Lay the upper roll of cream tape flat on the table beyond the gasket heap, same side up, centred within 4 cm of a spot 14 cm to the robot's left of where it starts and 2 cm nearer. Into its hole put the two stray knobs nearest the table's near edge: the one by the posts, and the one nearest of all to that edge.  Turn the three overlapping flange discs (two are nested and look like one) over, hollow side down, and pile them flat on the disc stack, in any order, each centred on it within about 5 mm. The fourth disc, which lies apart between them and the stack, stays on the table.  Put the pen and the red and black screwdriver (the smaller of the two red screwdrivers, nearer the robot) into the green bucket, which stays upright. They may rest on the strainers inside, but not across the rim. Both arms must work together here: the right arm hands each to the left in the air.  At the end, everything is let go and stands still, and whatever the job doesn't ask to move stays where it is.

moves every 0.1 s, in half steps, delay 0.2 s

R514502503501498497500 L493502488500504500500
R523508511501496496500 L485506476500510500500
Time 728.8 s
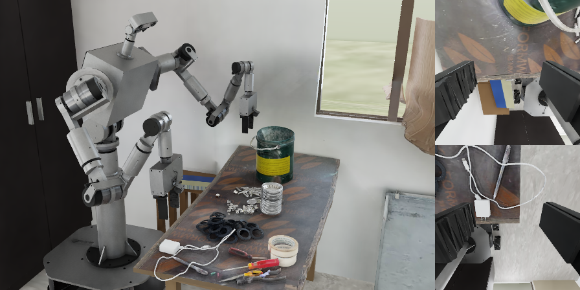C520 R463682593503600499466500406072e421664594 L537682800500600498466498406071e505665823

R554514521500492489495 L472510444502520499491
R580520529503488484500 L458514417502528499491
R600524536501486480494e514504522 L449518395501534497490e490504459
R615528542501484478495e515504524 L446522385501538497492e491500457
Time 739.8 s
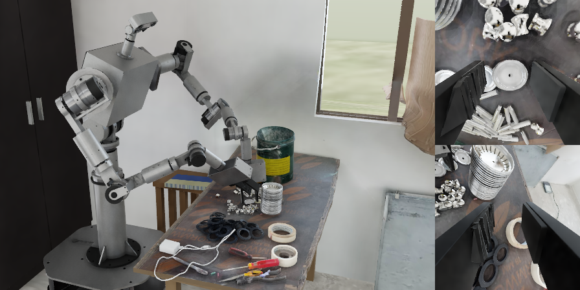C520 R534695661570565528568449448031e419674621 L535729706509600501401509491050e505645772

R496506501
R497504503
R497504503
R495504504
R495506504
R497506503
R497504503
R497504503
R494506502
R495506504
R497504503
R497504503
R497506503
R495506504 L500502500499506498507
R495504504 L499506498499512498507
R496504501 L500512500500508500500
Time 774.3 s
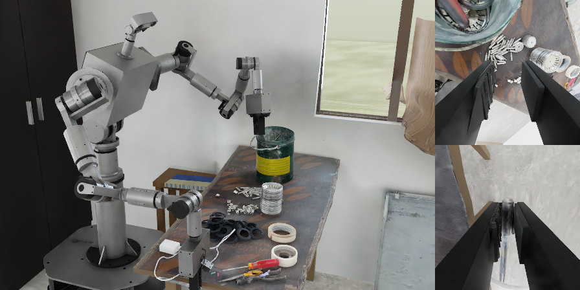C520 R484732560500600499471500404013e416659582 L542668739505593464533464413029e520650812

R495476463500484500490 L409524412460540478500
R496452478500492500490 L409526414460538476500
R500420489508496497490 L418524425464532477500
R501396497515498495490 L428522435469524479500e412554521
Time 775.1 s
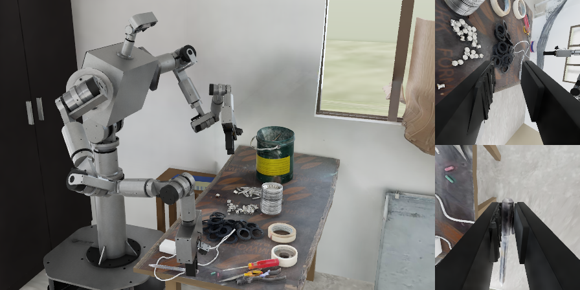C520 R483706557505599516483517403013e417651574 L513674708502562422480423439029e493672818

R536468629526504491490
R534468630527504492490e523534553
R534466630527502492490e527534558
R536466629526504491490
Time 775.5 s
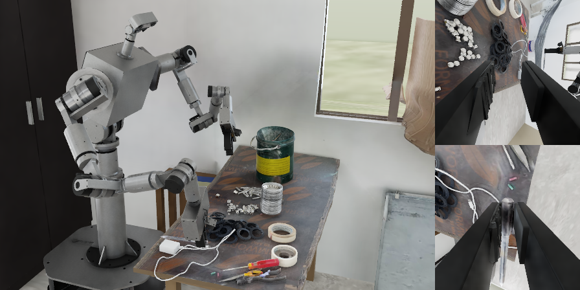C520 R491698583512593535482536409013e421655581 L512675707502562421479423439029e492672819

R536466629526504491490
R534466630527502492490
R535470632525502493490 Le492504490
R537474631521502494490 Le490504491
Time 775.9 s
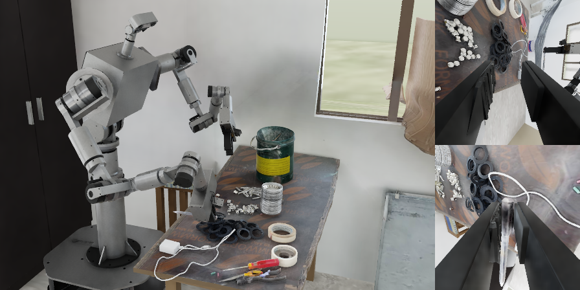C520 R498691610519584551482554418013e426661594 L512675707502562421479423439029e491673819

R537478631518502498490
R537482631516502498490
R537486633512502498490
R537490633510502499490
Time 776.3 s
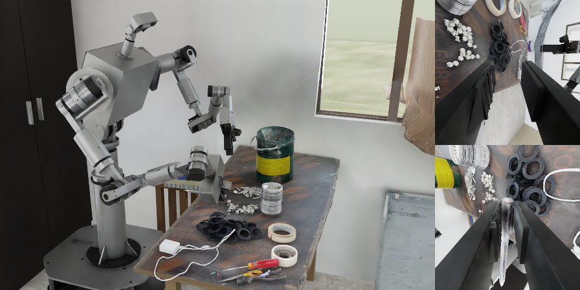C520 R506686638522575563481566428013e431665609 L512674707502561421480423440029e490673818

R537490633510502499490
R537488633509502501490
R537488633509502501490
R539488633510502499490
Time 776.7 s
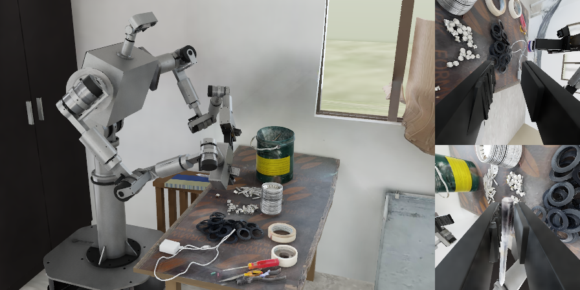C520 R515684666525570567480571433013e435666626 L512674707502561421480423440029e490673818

R532490618510502499490
R527492605509502501490
R519494570 Le492504490
R511494543 Le490504491
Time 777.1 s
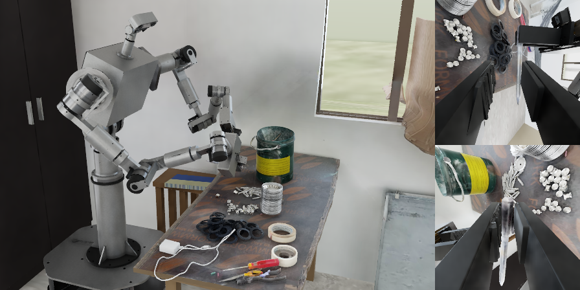C520 R522682691527565571478576439013e438664638 L512674707502561421480423440029e490673818

R505498519
R500500506
hold
hold
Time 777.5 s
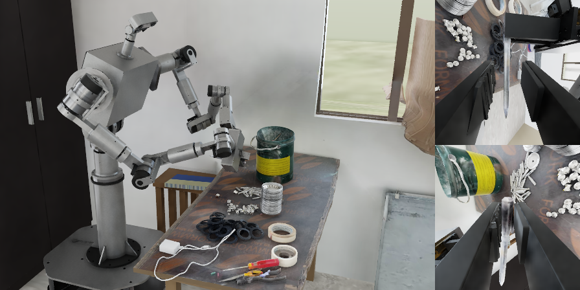C520 R524681696527565572479576439013e440662642 L512674707502561421480423440029e489674817

L497508491
L496516482
L493524475
L496530470
L497524474
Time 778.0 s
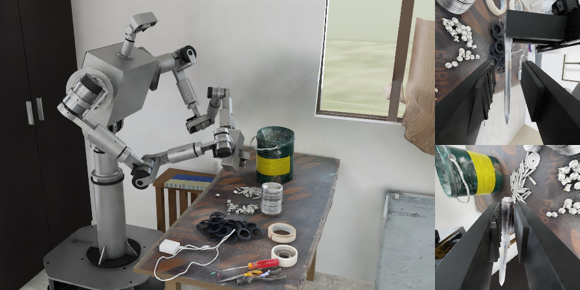C520 R524681696527565572479576439013e439662642 L512678704502562421480423439029e488674816

L497518480
L498508488500500500471
L499502496500500500471
L500500500500500500492
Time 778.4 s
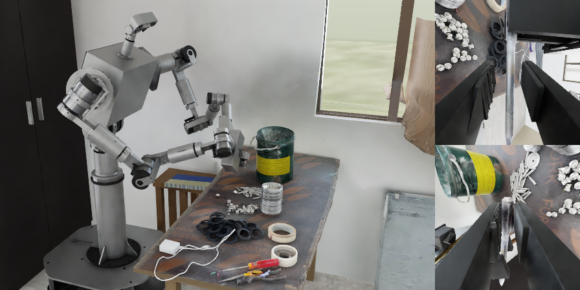C520 R524682696526565571478576439013e439662642 L511681700502561421479423440008e486675814

L500500500500500500492
L500500500500500500492
hold
R500498500502500499521
R500498500502500499521
R500500500500500500511
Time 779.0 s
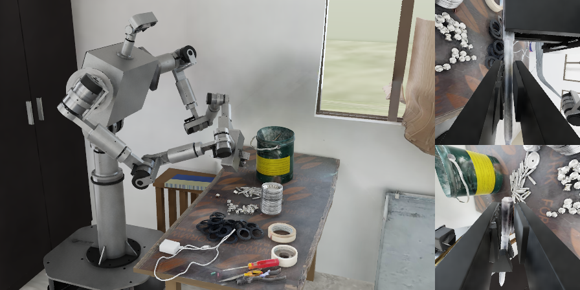C520 R524682696526565572479576439022e439662642 L511681700502561421479423440008e486675813

hold
R497492491
R493484481
R487488477496498495500 L504492511
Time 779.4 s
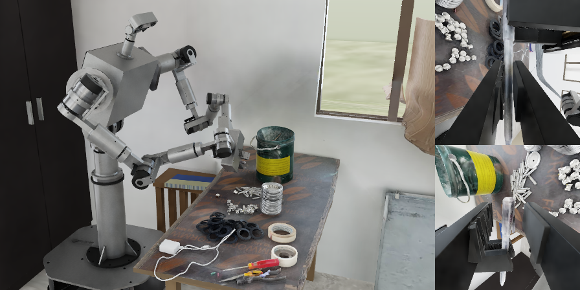C520 R523681696526564572479576439033e439662642 L511681700502561421479423440008e486674814

R480494475492498490500 L506484521502500499492
R468538494479494476509 L528470541511502500492
R458578513467490461509 L548458557519502500492
R462588541462486460509e416550503 L580448563526502497492
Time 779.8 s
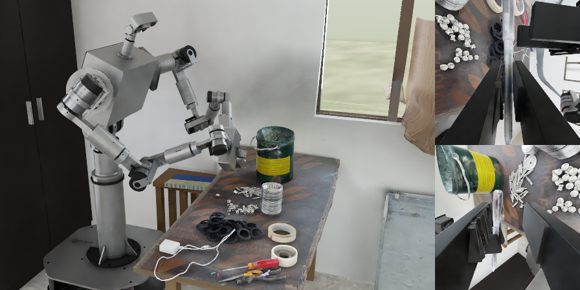C520 R521681692533567567488573433040e434666641 L513679705500565424479426436008e492672813

R479582559461486463507e434534507 L594450566533504497492e604430465
R492574571460486465509 L600452572533504497492e595424470
R499566579460486465507 L594456577533506499492
R502560582460484465508 L589466589533506499492
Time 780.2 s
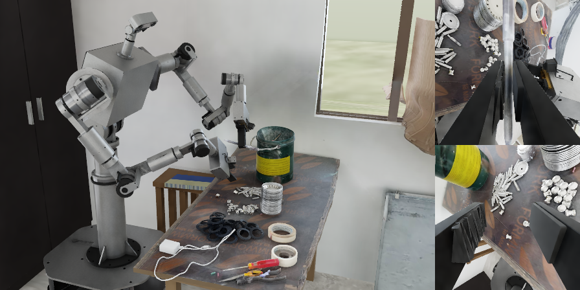C520 R516699703547573550514550414054e421673643 L531670720499581442477443421008e510660810

R500560583459484468507 L583474596533506499492
R502556578460486472509 L577484602536506500492
R503552573463488475507e514486540 L575488607536506500492
R502534552474492482500e516488526 L573490610536504500492
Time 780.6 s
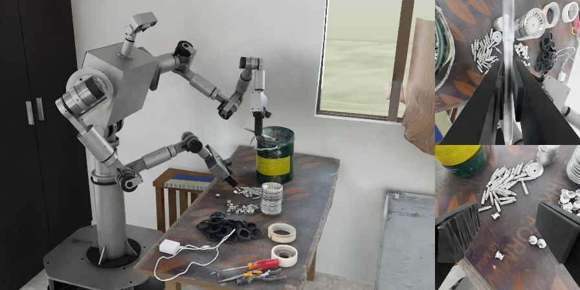C520 R517712719561572533531516406068e417673651 L548666741497594466472466410008e524644810

R503520531483494489500 L572490610537504502492
R501508515492498494500 L560498597533506503492
R499502504 L550508586529504503492
L532512561520502501492e505490507
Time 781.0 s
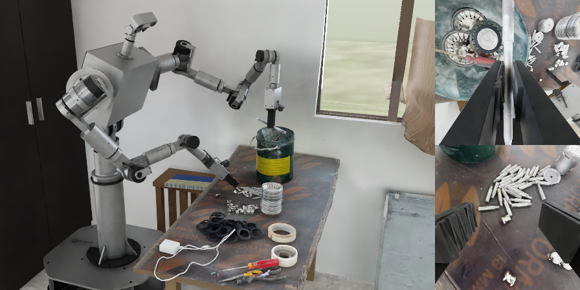C520 R518717727566570525536500407069e419672656 L562665764495600492468491406008e531633813

L518510538511502500492e501500502
L505506515
L501502504
hold
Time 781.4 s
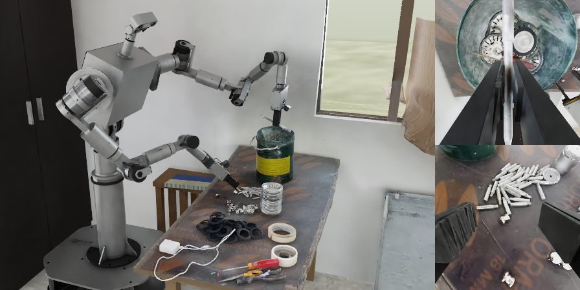C520 R518717727567570525536500407069e419671656 L567667773494600502466500406008e532630814

hold
R506510504500500500464 L500510500
R513518508500500500464 L500522500
R516526509500500500488 L500542500
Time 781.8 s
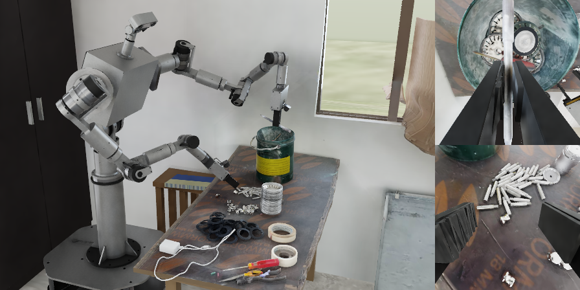C520 R518718728567570525536500407045e419671657 L567668773494600502466500406008e532631815

R519530512 L498558501
R516532509 L497556503
R512530509 L499548503
R506526504 L500534500
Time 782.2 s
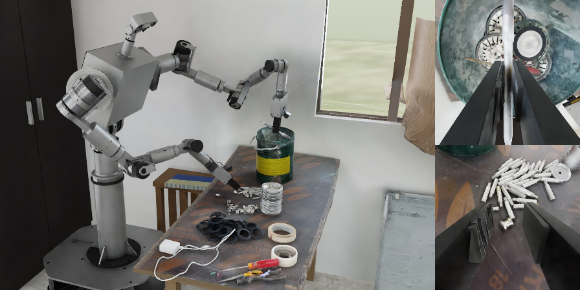C520 R522724730567570525536500407033e422669658 L567678773494600502467500406008e530635817

R503522501 L499524503
R502512499500500500474 L498510501500500500514
R502504499500500500474 L498502501500500500510
R501502502500500500488
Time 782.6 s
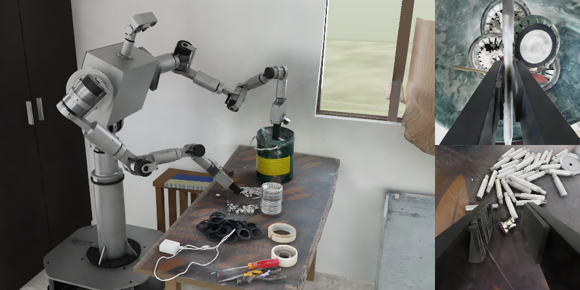C520 R523729730566570525536500407019e423668660 L567683773494600502467500406014e529638818

R500500500500500500488
R500500500500500500488
hold
hold
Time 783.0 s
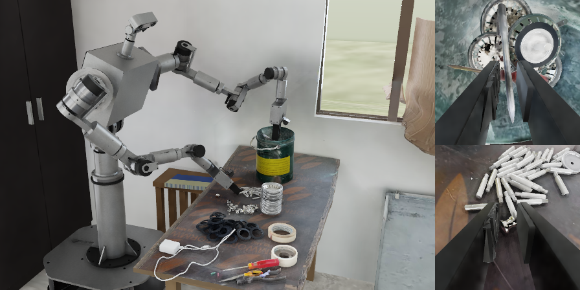C520 R523729730566570525536500407019e423668660 L567683773494600502466500406018e529638818

R501488496 L500486500
R499476492 L500472500
R497462467 L501444497
R495454444501504502490 L499420496
R494458413501508502490 L494414489499500498532
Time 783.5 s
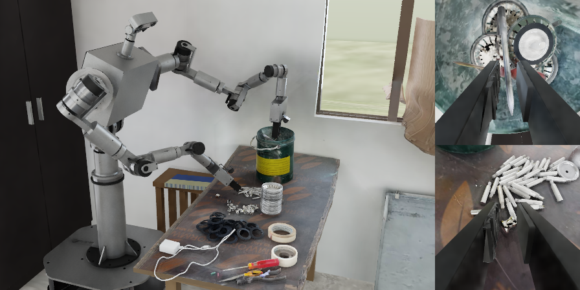C520 R522723728566570526536500407019e422670657 L567677773494600503466500406018e530635816

R494462394500508500490 L488416483499500498532
R497472380498510501490 L488438483498500501518
R501472379498510501490 L491460486498500501509
R511478377500510500490 L496482495
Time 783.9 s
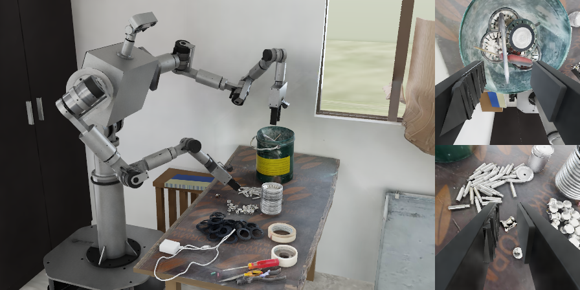C520 R521715707567571522530500405019e418674645 L565660771494600502466500406057e533628812

R520484378500510500490 L499494498
R531488378500510500490
R540490380500510500490
R545492377498512501490
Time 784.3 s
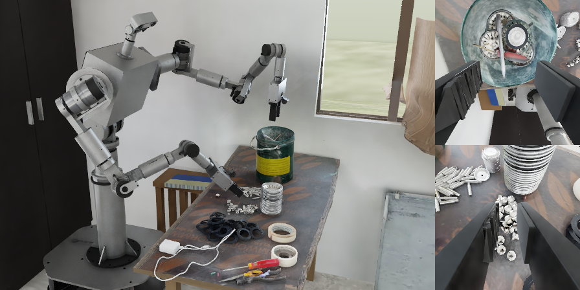C520 R525710682568571517524500403019e417676632 L564658770494600502466500406059e533626811

R547494381497510499490e510492458
R560500395499510498490e522488473
R573504408502512499490
R591510427500510500490
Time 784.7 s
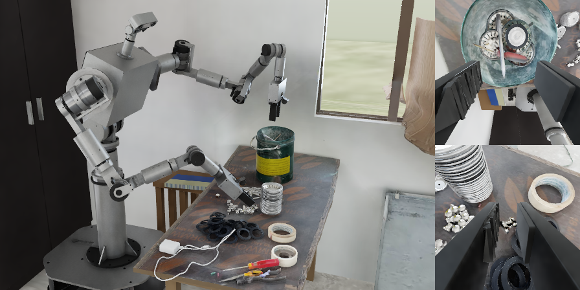C520 R536710658570571511516500401019e421674622 L564658770494600502466500406059e533626811

R604516441499510498490
R595526462499508498490
R580536473500506500490e560464530
R555548487e541474532
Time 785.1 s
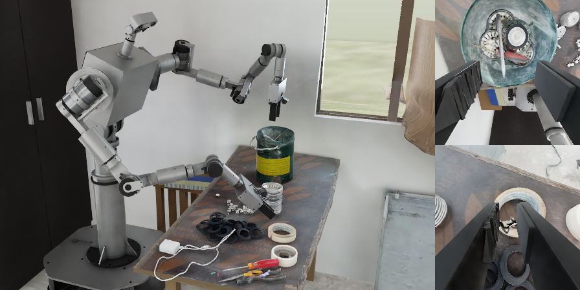C520 R556714644571570505509499400019e432668622 L564658770494600502466500406059e533626811

R532558499
R513548502
R504532501
R503512501500500500514
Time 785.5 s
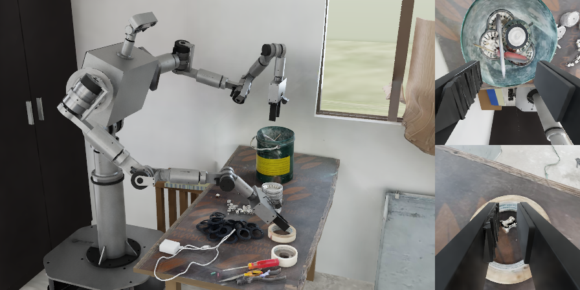C520 R564725642571571505507499400019e440664626 L564658770494600502466500406059e533626811

R498504501500500500509
hold
Re499500509
Re500500511
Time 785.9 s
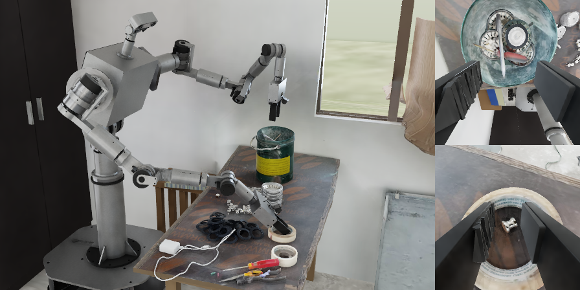C520 R564726642571570505507500400028e441663627 L564658770494600502466500406059e533626811

hold
hold
hold
R496488499
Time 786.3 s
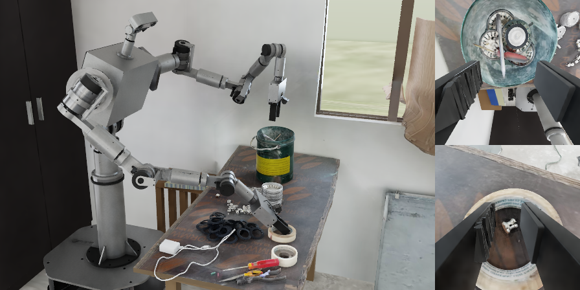C520 R564726642571570505507500400028e440664628 L564658770494600502466500406059e533626811

R491474499
R478454504
R462442507500498500500
R440446517500494500505
R423452528501490502505e437536508
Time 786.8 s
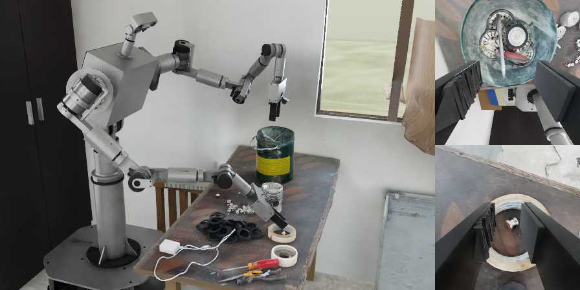C520 R559717644571570506509500400028e434667627 L564658770494600502466500406059e533626811

R405464543501488502508e427538516
R394470555500488500507
R395480568498486501508
R403488579501486502507
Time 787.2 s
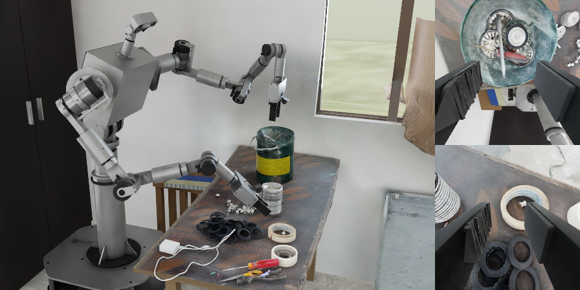C520 R540708652570571511517499401039e422674629 L564658770494600502466500406059e533626811

R412496593501486502508
R419500601500486500507
R421502607500486500508
R421504607500486500507
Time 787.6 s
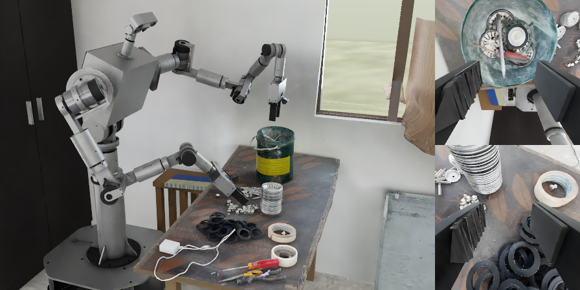C520 R521706671568571518527499404052e408678634 L564658770494600502466500406059e533626811

R422504609502486499509
R422504609502486499507
R432510607500486500507e480502516
R443518608500486500505e495500510
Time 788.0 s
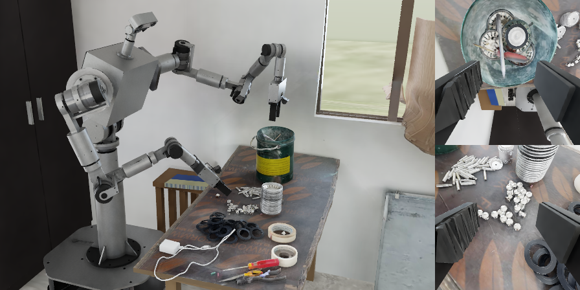C520 R505707694566571525537499407065e399680641 L564658770494600502466500406059e533626811

R475530596499486498500
R497544586502488499500
R504534558502492499500
R504520535e533498492
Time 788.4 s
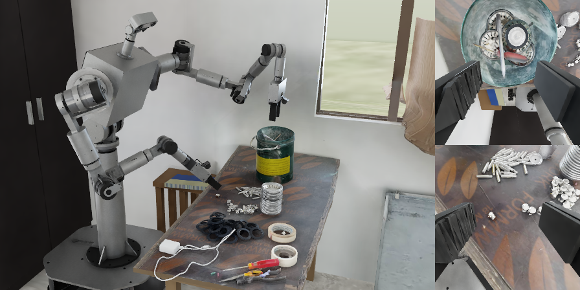C520 R498714715563570532545500411070e398679645 L564658770494600502466500406059e533626811

R504508516e529500487
R503498503
hold
hold
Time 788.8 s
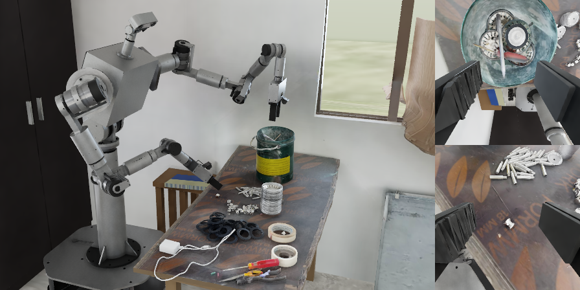C520 R499716720563570534547501412070e402679645 L564658770494600502466500406059e533626811

hold
R507512502500498500463
R510522503500498500463
R513530502498500501488
R516536503e528498488
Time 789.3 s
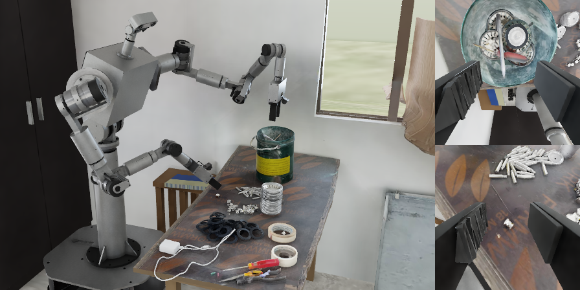C520 R500718720563570534547500412033e403679645 L564658770494600502466500406059e533626811

R514534503e528498484
R513532500
R507528502
R503524501
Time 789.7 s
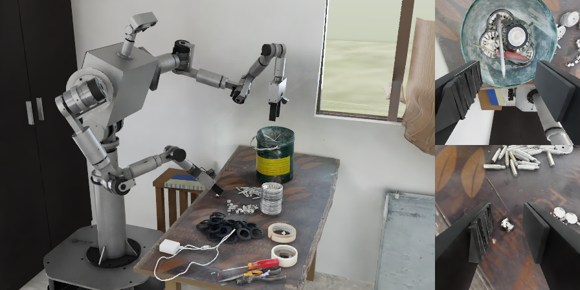C520 R503726721563570534548500412033e407679643 L564658770494600502466500406059e533626811

R503512501500500500474
R500504500500500500474
R500500500500500500488e511500490
R500500500500500500488e511500490
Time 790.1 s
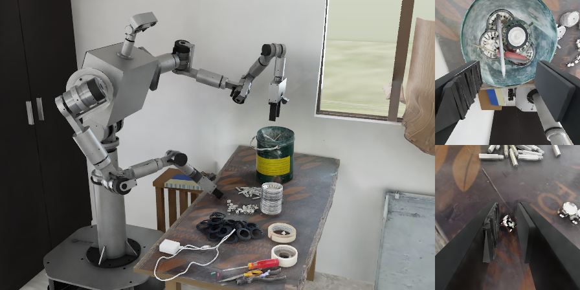C520 R503729721563570533548500412019e407678643 L564658770494600502466500406059e533626811

R502498499500500500488
hold
hold
hold
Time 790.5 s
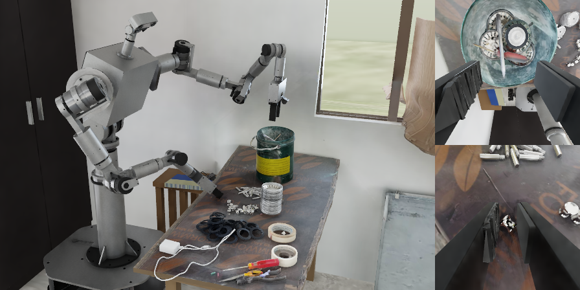C520 R503729721562571534548500412019e408678642 L564658770494600502466500406059e533626811

R503486497
R504474492
R517458471500504500490
R529450451500508500490
R550450427500512500490
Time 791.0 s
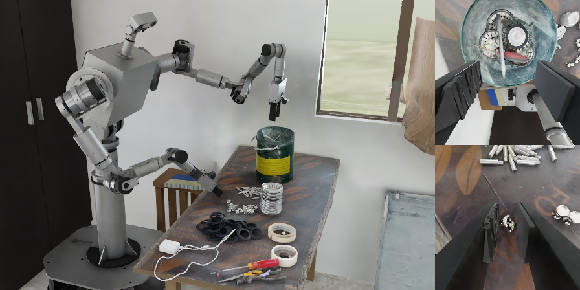C520 R504724719562571533546501411019e410678640 L564658770494600502466500406059e533626811

R562454407500514500490
R568460395500514500490
R565466390500514500490
R560476383498516501490
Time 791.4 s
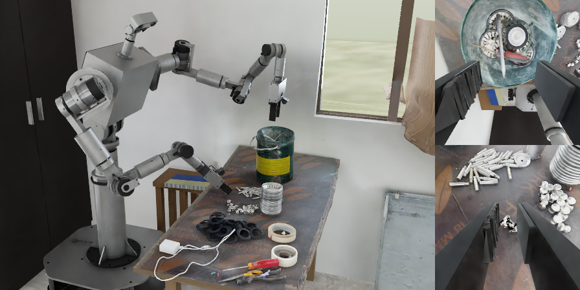C520 R516715700564572527538501407019e415677634 L564658770494600502466500406059e533626811

R555482380497516499490e511494464
R552486377499516498490e502496465
R547492377500516500490
R553496381500516500490
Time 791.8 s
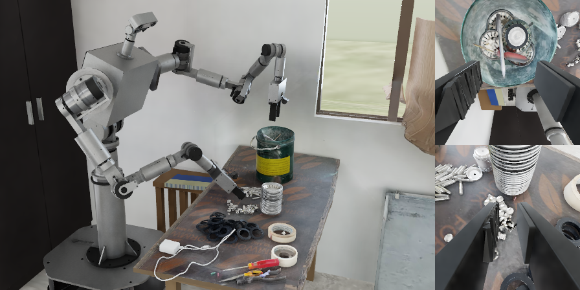C520 R528709675568571519527500404019e419675625 L564658770494600502466500406059e533626811

R559498385500516500490
R577506402499516498490
R594514417501516497490e550476508
R590526438501514497490e552476522
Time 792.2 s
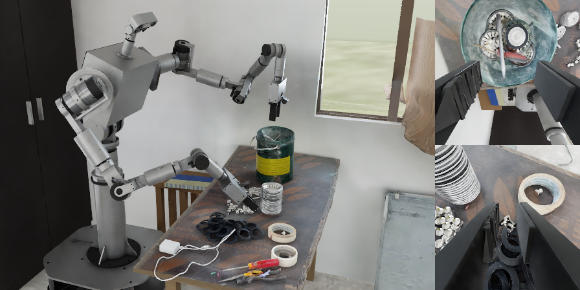C520 R541710651570571510515499401019e424672618 L564658770494600502466500406059e533626811

R581538458499510498490
R556552480
R537560495
R515548501
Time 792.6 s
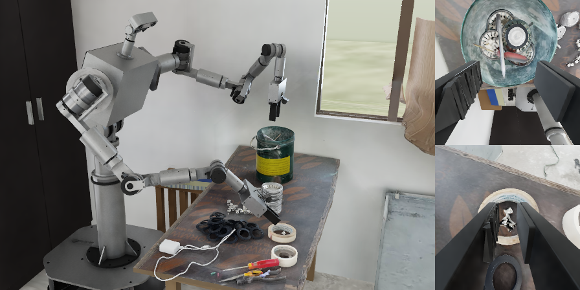C520 R558718641572569505508499400019e433668621 L564658770494600502466500406059e533626811

R504532501e504498522
R503514501502502499514e499500522
R499506503503502501509
R498500501
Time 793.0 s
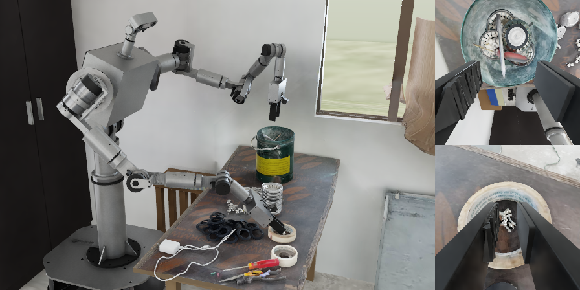C520 R560725641571570505508499400025e436666624 L564658770494600502466500406059e533626811

hold
hold
hold
hold
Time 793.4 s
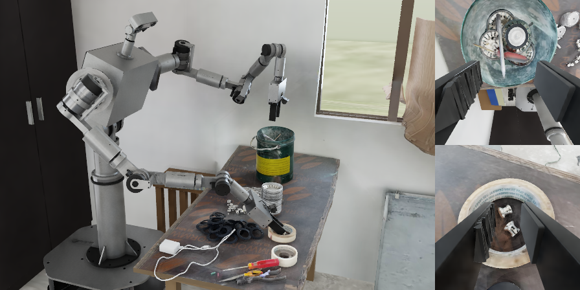C520 R560726641571570505508500400028e435667624 L564658770494600502466500406059e533626811

hold
R496488499
R491476499
R480454497
R466438493499502503500
R448432487500504506509
R437430484501504508509e470516500
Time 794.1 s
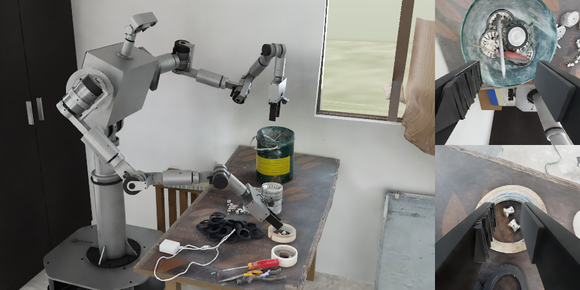C520 R555717641570571505507500400028e432669623 L564658770494600502466500406059e533626811

R420428478500504513514e470514500
R408428476499506515512
R417434475498506511515
R428442477500506511512
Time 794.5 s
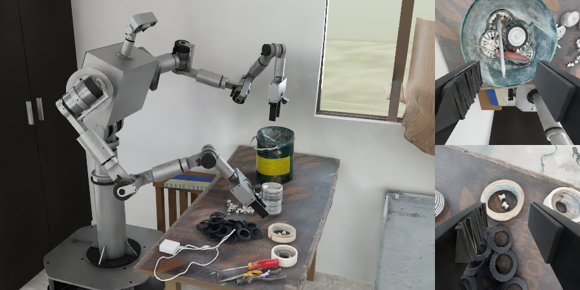C520 R538702637563578503504500400049e427671622 L564658770494600502466500406059e533626811

R450462486501504508500
R471476491
R485490495
R497496499e501500508
